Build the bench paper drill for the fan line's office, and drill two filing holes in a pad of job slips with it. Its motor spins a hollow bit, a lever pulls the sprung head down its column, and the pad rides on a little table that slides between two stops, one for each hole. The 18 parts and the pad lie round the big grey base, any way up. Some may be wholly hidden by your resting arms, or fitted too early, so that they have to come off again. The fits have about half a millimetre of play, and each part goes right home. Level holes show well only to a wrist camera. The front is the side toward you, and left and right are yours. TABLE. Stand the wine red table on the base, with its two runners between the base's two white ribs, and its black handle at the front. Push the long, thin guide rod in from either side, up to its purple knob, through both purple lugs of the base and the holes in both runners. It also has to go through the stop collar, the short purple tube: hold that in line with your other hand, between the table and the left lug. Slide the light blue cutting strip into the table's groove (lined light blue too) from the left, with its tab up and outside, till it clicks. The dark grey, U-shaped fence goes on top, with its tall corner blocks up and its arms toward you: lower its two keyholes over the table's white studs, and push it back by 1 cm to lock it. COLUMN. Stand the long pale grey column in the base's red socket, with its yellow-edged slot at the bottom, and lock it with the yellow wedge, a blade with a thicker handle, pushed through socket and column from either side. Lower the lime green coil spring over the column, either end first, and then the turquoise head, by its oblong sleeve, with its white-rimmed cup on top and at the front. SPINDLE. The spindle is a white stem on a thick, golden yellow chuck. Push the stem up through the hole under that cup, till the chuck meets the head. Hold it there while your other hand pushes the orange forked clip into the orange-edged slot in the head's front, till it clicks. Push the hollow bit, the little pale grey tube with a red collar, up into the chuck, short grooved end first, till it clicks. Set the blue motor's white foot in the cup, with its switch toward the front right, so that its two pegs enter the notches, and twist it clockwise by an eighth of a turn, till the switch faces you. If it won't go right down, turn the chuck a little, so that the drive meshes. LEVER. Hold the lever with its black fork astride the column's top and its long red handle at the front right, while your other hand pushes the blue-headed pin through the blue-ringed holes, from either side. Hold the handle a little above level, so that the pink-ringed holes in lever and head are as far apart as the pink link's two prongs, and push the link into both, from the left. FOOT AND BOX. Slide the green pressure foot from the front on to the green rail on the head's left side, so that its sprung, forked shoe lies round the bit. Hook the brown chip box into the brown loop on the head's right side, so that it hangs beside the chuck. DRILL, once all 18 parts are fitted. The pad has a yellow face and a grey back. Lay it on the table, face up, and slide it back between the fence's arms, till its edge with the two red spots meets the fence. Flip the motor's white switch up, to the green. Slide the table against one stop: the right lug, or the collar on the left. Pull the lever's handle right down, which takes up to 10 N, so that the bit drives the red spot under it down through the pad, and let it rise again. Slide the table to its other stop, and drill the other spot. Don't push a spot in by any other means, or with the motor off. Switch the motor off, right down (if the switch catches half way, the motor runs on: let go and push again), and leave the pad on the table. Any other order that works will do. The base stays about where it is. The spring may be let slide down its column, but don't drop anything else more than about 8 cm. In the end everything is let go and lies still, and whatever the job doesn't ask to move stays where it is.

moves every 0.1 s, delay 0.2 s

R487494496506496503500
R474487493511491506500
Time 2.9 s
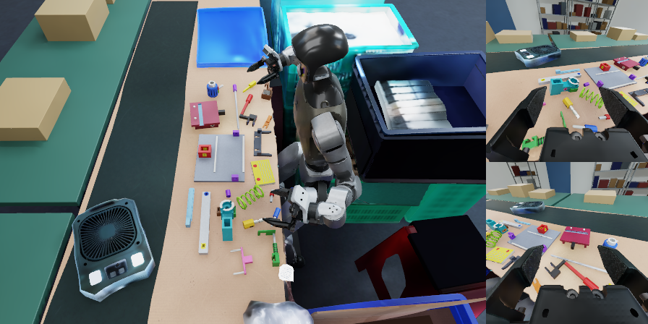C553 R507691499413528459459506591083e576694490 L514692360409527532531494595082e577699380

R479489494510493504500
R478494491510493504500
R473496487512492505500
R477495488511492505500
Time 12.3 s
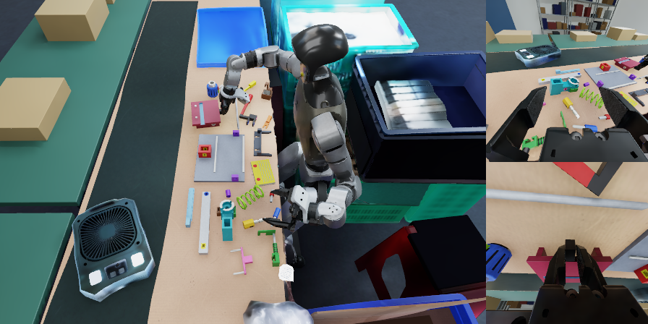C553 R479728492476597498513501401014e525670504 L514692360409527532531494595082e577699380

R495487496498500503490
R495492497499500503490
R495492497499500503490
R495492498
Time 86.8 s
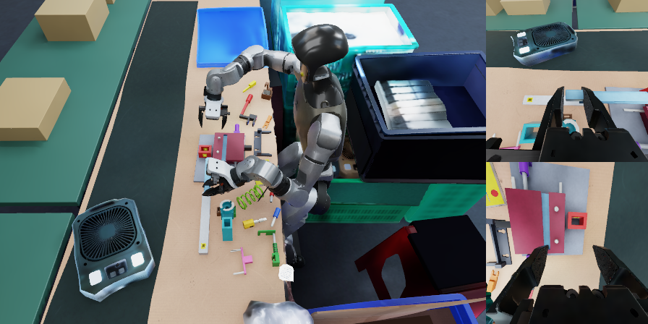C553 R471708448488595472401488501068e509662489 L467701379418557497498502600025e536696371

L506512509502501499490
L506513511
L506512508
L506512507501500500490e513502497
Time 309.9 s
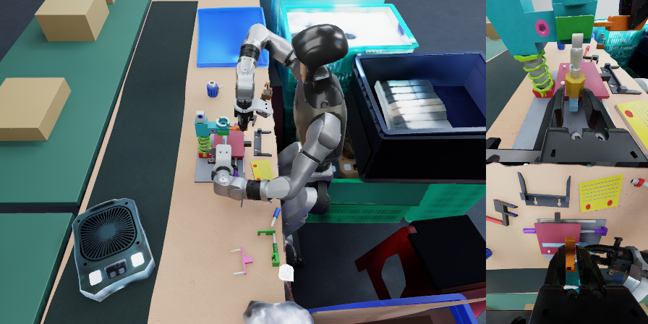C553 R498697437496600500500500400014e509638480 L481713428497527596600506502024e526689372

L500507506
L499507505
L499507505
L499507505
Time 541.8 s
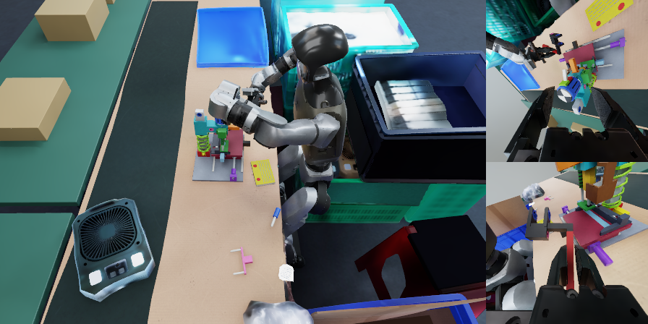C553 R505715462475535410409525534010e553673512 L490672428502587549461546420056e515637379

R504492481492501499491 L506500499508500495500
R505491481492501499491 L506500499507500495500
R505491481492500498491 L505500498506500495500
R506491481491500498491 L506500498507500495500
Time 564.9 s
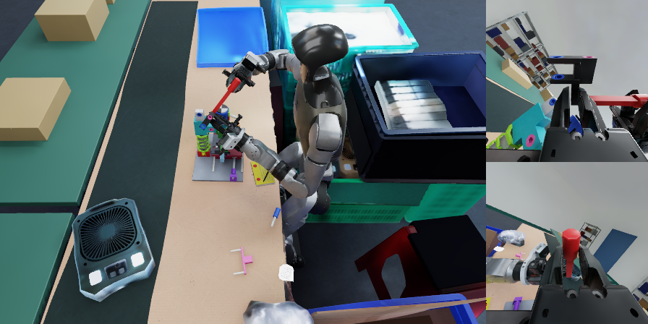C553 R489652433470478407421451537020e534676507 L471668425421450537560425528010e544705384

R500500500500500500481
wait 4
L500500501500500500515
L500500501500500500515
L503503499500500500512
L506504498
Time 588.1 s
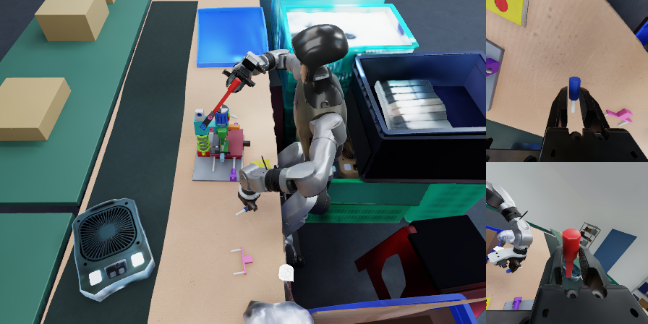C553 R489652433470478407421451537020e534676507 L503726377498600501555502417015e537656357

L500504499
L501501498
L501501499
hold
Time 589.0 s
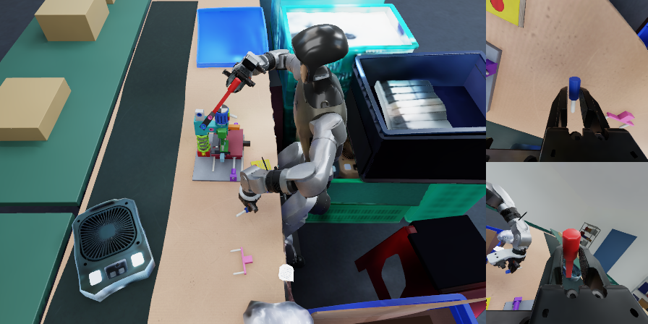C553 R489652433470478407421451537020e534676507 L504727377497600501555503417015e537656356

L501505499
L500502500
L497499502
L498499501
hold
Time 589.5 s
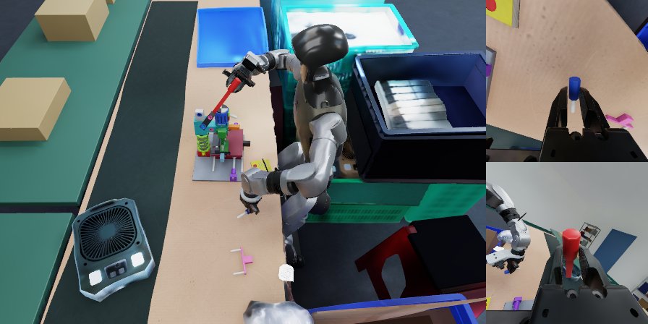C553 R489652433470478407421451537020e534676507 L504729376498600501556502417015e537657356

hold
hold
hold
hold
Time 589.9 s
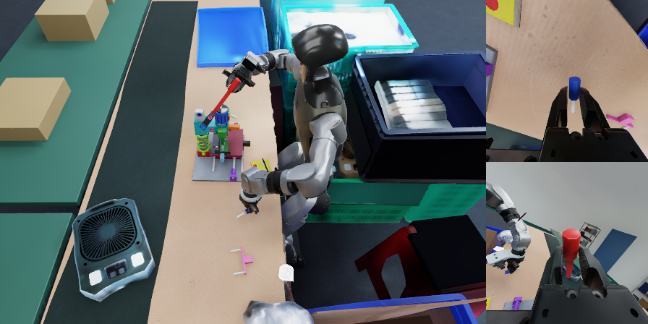C553 R489652433470478407421451537020e534676507 L504729376497600502556503417015e537657356

L500504501500500501490
L500504501
L499502500
L499500502
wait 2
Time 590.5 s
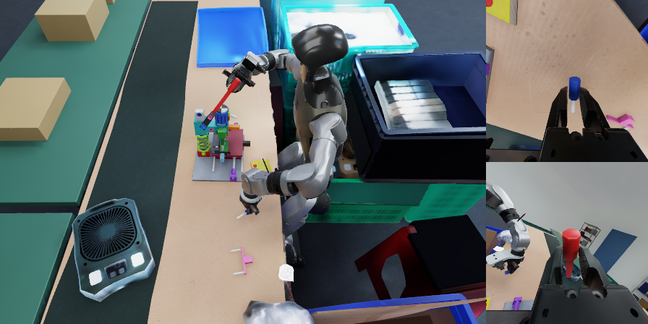C553 R489652433470478407421451537020e534676507 L504729376496600501556503417015e537657356

L505501497
L509503493
L510503492
L512503491
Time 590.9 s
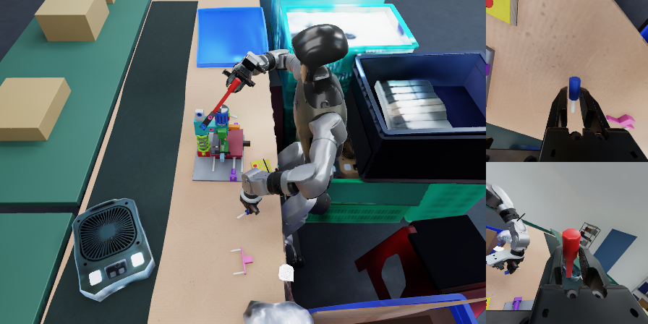C553 R489652433470478407421451537020e534676507 L505730375496600501556504417015e538657356

L513503491
L512503491
L508507495
L505510498
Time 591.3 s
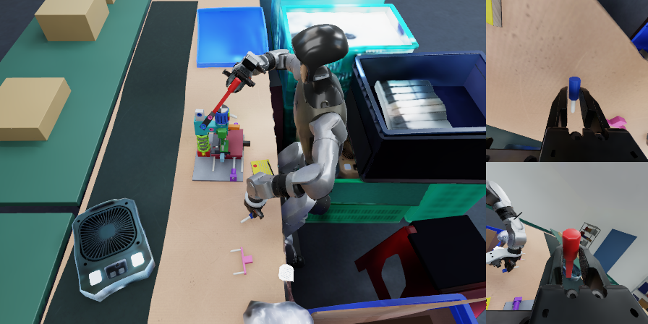C553 R489652433470478407421451537020e534676507 L508730372495600501557504418015e540656355

L503508499
L502504498
L502502497499500500514
L502501497499500500511
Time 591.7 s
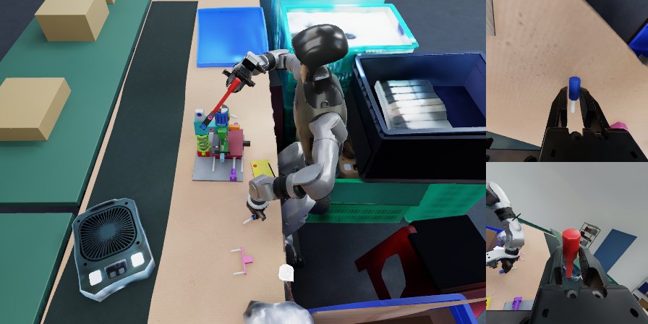C553 R489652433470478407421451537020e534676507 L509732373496600502555504417015e540656355

L502501497499500499508
L502501498
L502501498
hold
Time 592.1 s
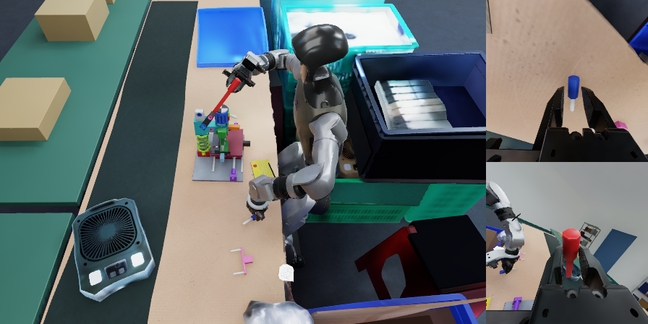C553 R489652433470478407421451537020e534676507 L509733372496600501555503417025e540656355

L501494500
L501488500
L500483501
L500484504
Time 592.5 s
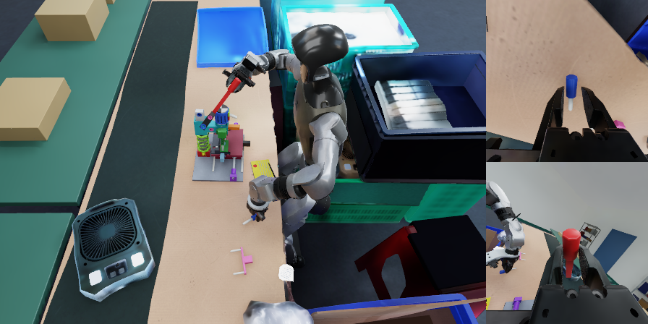C553 R489652433470478407421451537020e534676507 L509731371496600499556502417025e541655355

L501484504
L501483504
L501482504
L501483504
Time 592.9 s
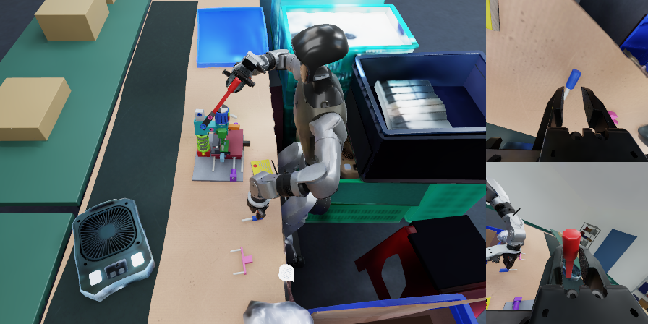C553 R489652433470478407421451537020e534676507 L509726371496600499556502417025e543653354

L500489504
L500495504
L500498503
L499498503
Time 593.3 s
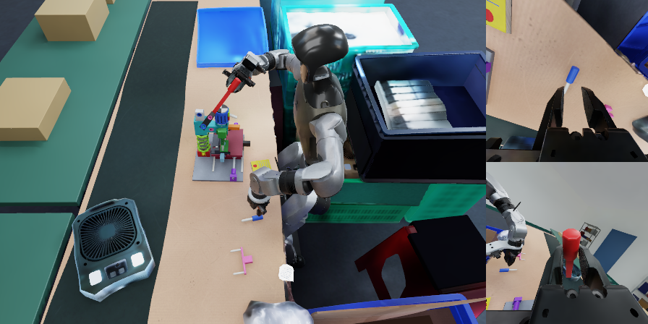C553 R489652433470478407421451537020e534676507 L510722371496600499556502417025e545651353

L499498503
L499498503
L499499502
hold
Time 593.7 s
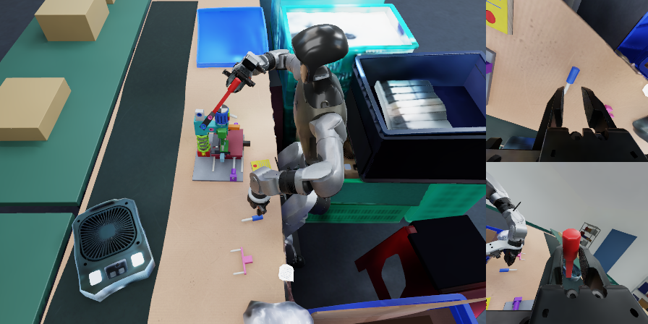C553 R489652433470478407421451537020e534676507 L509722371496600500556502417025e545651353

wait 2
L500494501502497501500
L501488501503495502500
L501484501504493502500
L501484502504493501500
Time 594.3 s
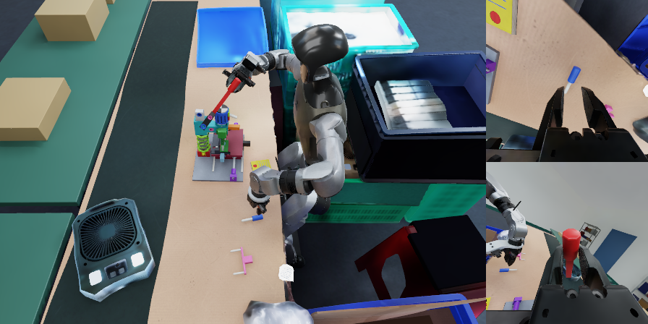C553 R489652433470478407421451537020e534676507 L509720371495600502558505419025e546651353

L501485502504494501500
L502485502506490502500
L503484502509486503500
L502489502507488502500
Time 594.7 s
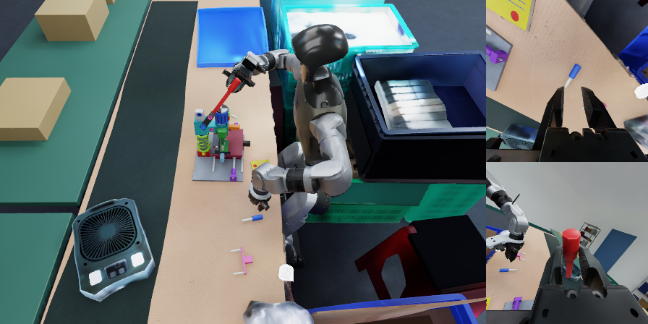C553 R489652433470478407421451537020e534676507 L510714371492599506565510425025e550648353

L501491503508487503500
L501492503510484504500
L502491502511480504500
L503494503512480503500
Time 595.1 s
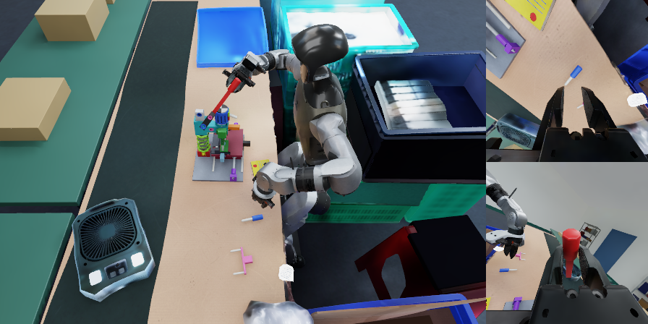C553 R489652433470478407421451537020e534676507 L511709372486598515576520438025e556646353

L503496503512480503500
L504497502512480503500
L504498502511480503500
L505499502511480503500
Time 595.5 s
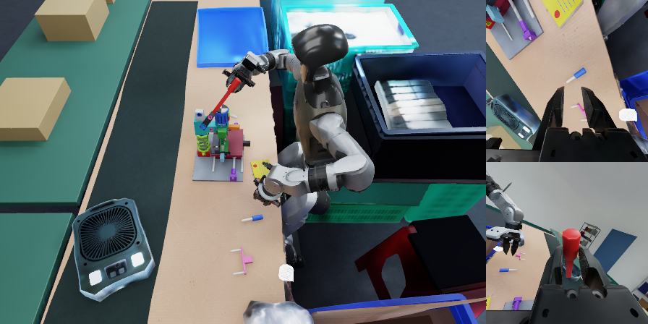C553 R489652433470478407421451537020e534676507 L511707372476594523587531462025e563644353

L504501502512480503500
L505502501512480503500
L505502501512480503500
L505502501512479502500
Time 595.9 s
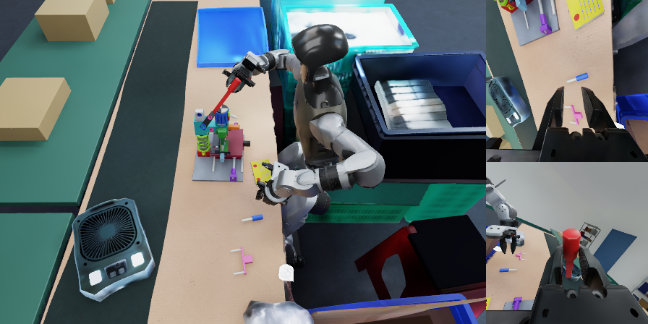C553 R489652433470478407421451537020e534676507 L512705373464589529591540488025e568642355

L505503501512479502505
L505504501512480502505
L506505500511480502500
L506506500511480502500
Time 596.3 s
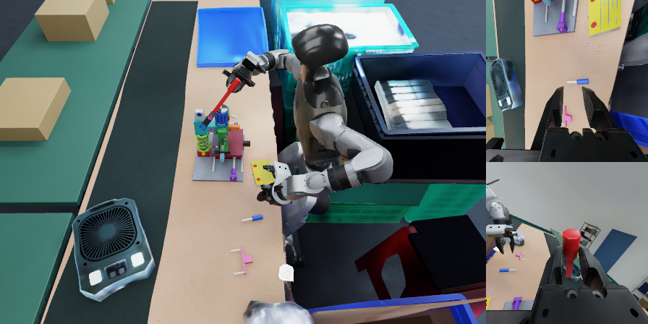C553 R489652433470478407421451537020e534676507 L512705373452582531588545516029e573641356

L506506500512479502500
L506506501512479502500
L506507501512480502500
L506507501512480502500
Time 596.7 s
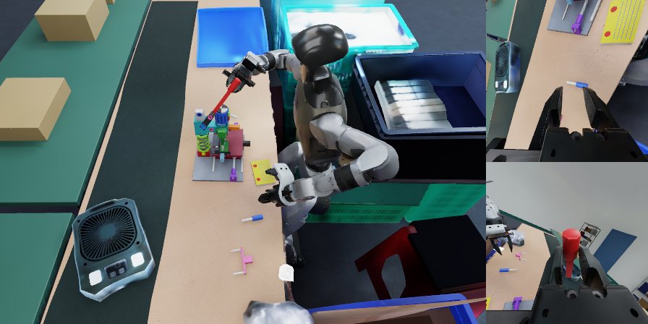C553 R489652433470478407421451537020e534676507 L513705373442576529580546539030e575641357

L507508500512480502500
L507508501512480502500
L507508502512480502500
L507509502512480502500
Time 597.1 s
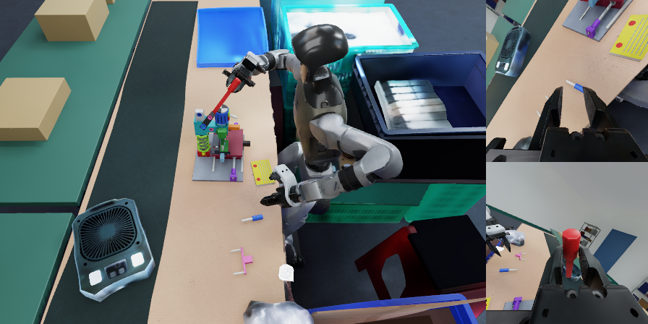C553 R489652433470478407421451537020e534676507 L513707373430568523563542565030e578642358

L507510502513480502505
L507511502513480502505
L508512503513480502500
L509513503513480501500
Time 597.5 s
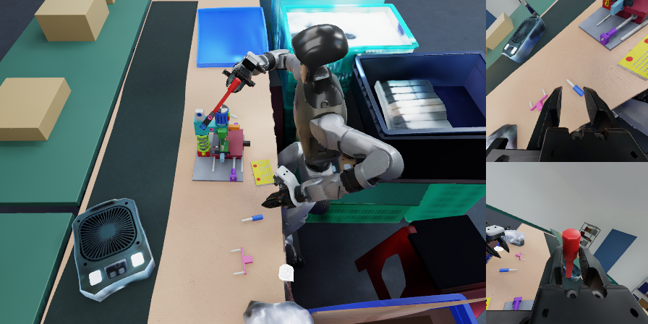C553 R489652433470478407421451537020e534676507 L513708372421560514542536583034e579645357

L509514503513480501500
L509515503513480501500
L510517504513481500500
L511520504513481500500
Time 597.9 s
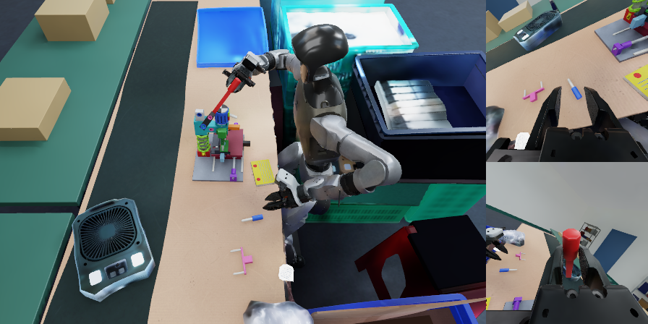C553 R489652433470478407421451537020e534676507 L513710372415553502518525595034e579652356

L512516503509487498500
L512517503507491497500
L510516504506492497500
L506515504507491499500
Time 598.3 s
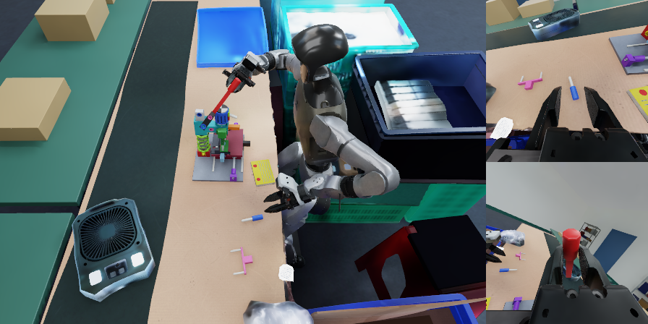C553 R489652433470478407421451537020e534676507 L514714371414551492499514599034e582660357

L508515504506493498500
L508514504504496497500
L507513504503497497500
L506512504502498497500
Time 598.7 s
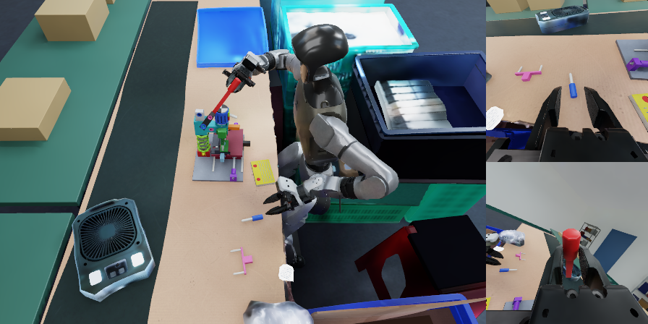C553 R489652433470478407421451537020e534676507 L514718371414549486487507599034e584666359

L506511504502499497500
L506510504501499497500
L506510504501499498500
L505510504501499498500
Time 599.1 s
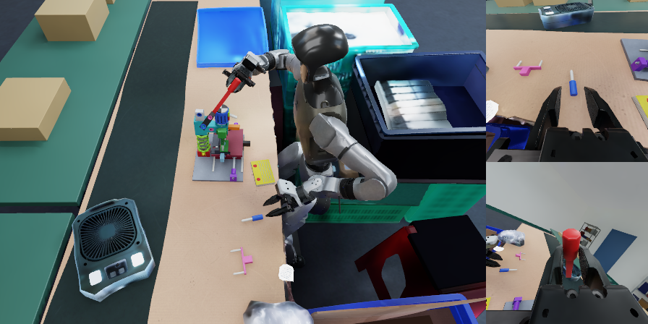C553 R489652433470478407421451537020e534676507 L514720371415549483483504599034e585669360

L505509505501500498500
L505508505501500498500
L505508505
L505508505501500498500
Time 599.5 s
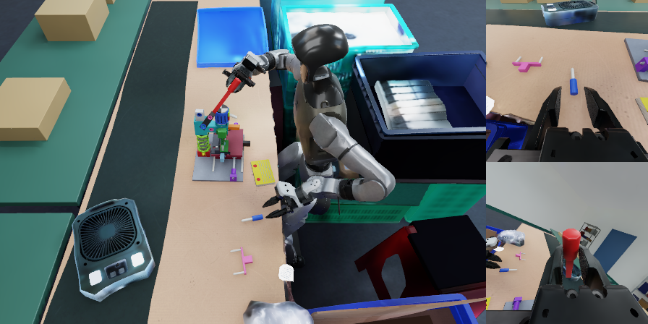C553 R489652433470478407421451537020e534676507 L514722371415549481480502598034e585672361

L505508505
L505509505501500499500
L505507505
L505505505
